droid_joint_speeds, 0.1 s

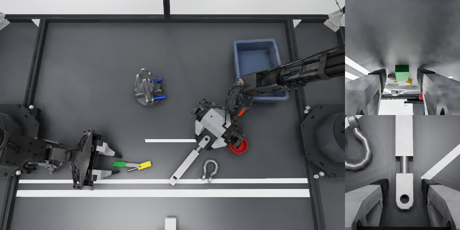R joints -21 19 41 -109 -39 50, -2 -97 12, -49 42 -77, 65 76 0, 36. L joints -17 10 68 165 35 5, -64 152 11, -6 -72 -69, 100 -9 0, 34. Camera -130 -14 704, 29 1 -96, 0 -100 -1

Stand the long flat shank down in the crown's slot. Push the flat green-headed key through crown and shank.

[0.00, 0.00, 0.00, 0.01, 0.00, -0.01, 0.38, 0.01, -0.01, 0.02, 0.01, 0.01, -0.01, 0.41]
